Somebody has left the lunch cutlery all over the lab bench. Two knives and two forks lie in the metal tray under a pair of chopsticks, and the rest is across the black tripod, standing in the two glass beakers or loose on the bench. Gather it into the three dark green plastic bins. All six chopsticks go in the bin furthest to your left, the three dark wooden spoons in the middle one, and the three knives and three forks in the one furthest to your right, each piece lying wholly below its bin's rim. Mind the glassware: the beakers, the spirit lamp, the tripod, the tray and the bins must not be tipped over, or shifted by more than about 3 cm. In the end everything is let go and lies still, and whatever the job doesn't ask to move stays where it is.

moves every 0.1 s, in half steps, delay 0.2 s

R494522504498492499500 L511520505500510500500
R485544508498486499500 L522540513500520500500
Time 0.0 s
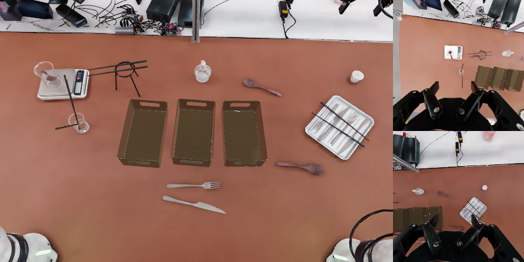C563 R619629405502599513600499493090e633577279 L376615393503600502599497512089e372576278

R479564512497478496494 L533560519502530501492
R472574515499474497494 L539570524502534501492
R472576515499472497492 L540572522501536503490
R475574514499472497500 L539570521501536503500
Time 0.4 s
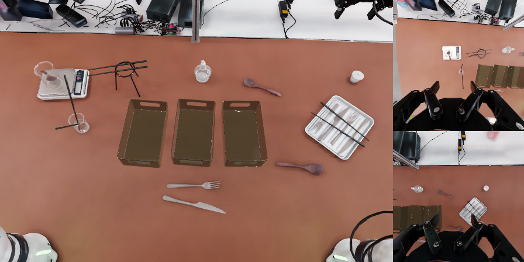C563 R616636406502599511600498501084e632578281 L380621395503600501600497502081e373576279

R476572513499472497494 L537568520503536504492
R476572513499472497500 L534566521503536504500
R475572514501472498494 L532566520503538504493
R475572514501472498500 L531566522503538504500
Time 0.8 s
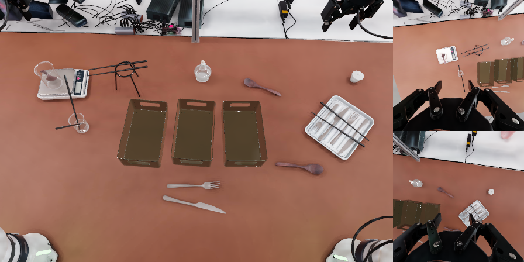C563 R613647408501600509599497514077e631579284 L386632398504600501599496485073e374576280

R475570514501472498494 L531566522503538504492
R475570514499472497500 L531568524502538505500
R475570514499472497494 L531568524504538506493
R477570515499472497500 L531566524504536506500
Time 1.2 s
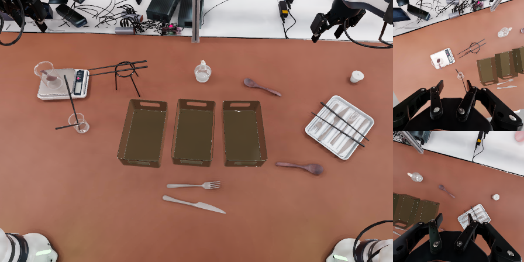C563 R609658409501600508596497526071e630581287 L392642401504600500594496467065e374577283

R476572517501472498494 L533566523503536504492
R478572518502470496500 L531566522503538504500
R478572518502470496494 L531566524503538504493
R479570516502470496500 L532566525502538505500
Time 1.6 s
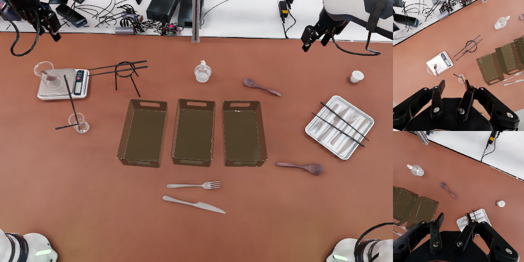C563 R605669411500600507592497539064e629584291 L397652404503600500587497451057e375579287

R479570516500472496493 L532566525502538505491
R479570516500472496500 L534566526503538504500
R478570518502472496495 L534568526503538504493
R477570520501470498500 L532568525503536504500
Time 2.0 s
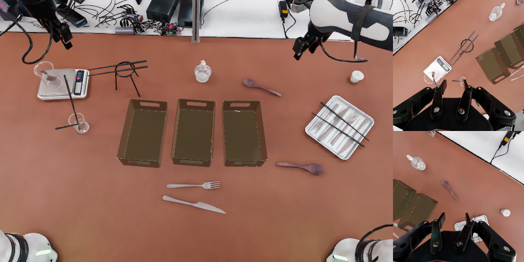C563 R602680413500600505586497550057e628587296 L403663407503600499577498436048e376581291

R479570521501470498495 L532568525503536504494
R479570521501472498500 L534566526503538504500
R478568522502472496493 L534566526503538504492
R477568524502472496500 L535566528503538504500
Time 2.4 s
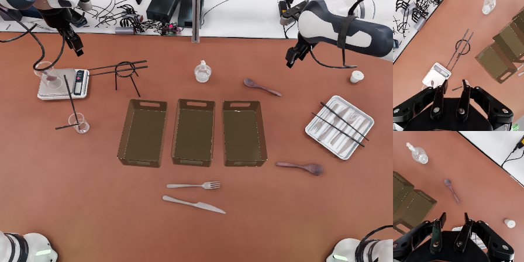C563 R598691414500600504579498561051e627591300 L408673410502600499565498424041e377584296

R475566528501470498494 L535566528503538504493
R474566530501470498500 L534566530501538503500
R475566532501470498494 L536564531501538503492
R474568534501472498500 L537562534501538503500
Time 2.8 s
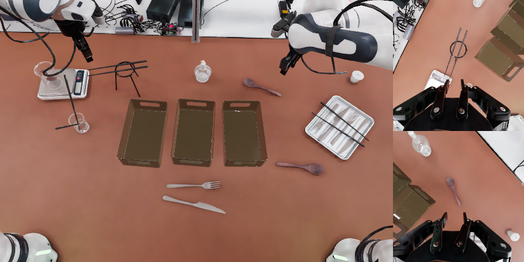C563 R595702415500600502570498571044e626595305 L413684412501600499550499414033e378588301

R472568533501472498495 L538562537504538502493
R472568535503472499500 L539562539504536502500
R472568535503470499494 L533552537502532501494
R474566534502472501500 L527542531501526503500
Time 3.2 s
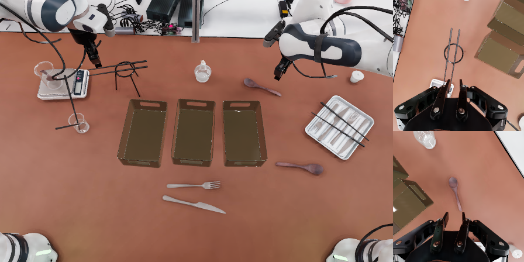C563 R591713417500600501561499580039e624601310 L418694415501600499534499406024e379592307

R480548530502478501500 L517524529502518501500
R483540530503482499500 L512512526504514502500
R484534528503482499500 L509506522504510502500
R482530527503484499500 L506502519504510502500
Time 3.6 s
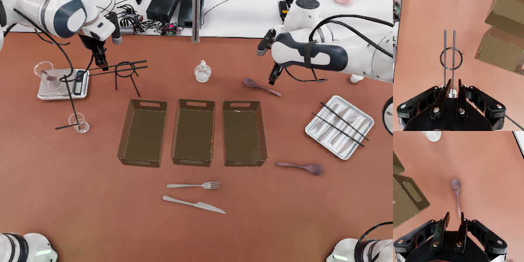C563 R589722419500600500552500586035e623607315 L421700417501600498525498403023e380596311

R483526525503486499500 L507502517504508502500
R486524524504486500500 L505502516502506501500
R488520523504488500500 L505500513501506503500
R489518522504488500500 L505500513
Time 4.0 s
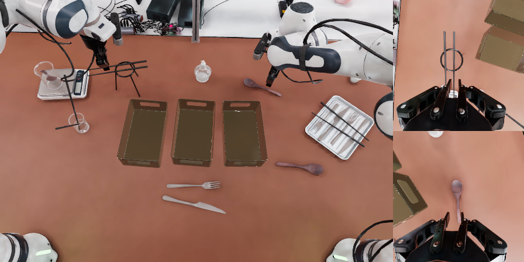C563 R587726420500600499546501589035e622611317 L422700417501600499523499403023e381596312

R490514520503490499500 L505498513
R490514520502490501495 L503498513
R490514520502490501495 L502498510
R494510517503492499500 L502498510
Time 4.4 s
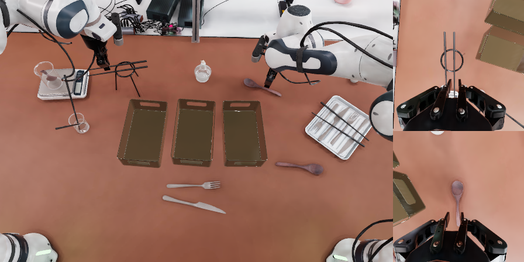C563 R586729421500600499543501590034e622613318 L422701418501600499523499403023e381597312

R495506515503494499500 L502498510
R496500513 L502498510
R496498513 L500498509
R496496513 L500498509
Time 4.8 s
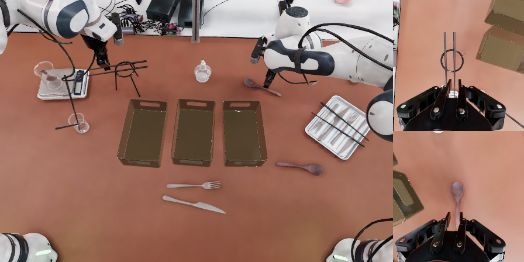C563 R585731421500600499542501591030e622614319 L422701418501600499523499403023e381597312

R496498512 L501498507
R496498512 L502498505
R496498512 L500498504
R496498512
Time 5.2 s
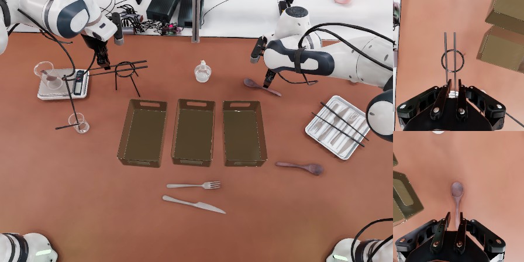C563 R585731422500600499542501591030e622614319 L422701419500600500522499402023e381597312

R498498513
R498498513
R498498513
R498498513
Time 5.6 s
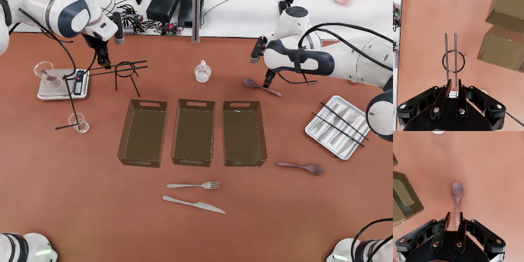C563 R585731422500600499542501591030e622614319 L423701419500600500521500402023e381598313

R497500510
R497500510
R497500505
R498500504
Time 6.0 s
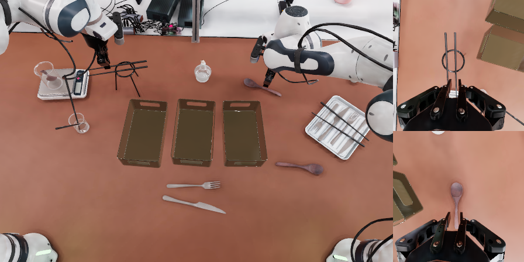C563 R585730423500600500541500591030e622615319 L422700419500600499521499402023e381598313

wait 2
R498506504
R497512505502500501500
R497516505
R496520507
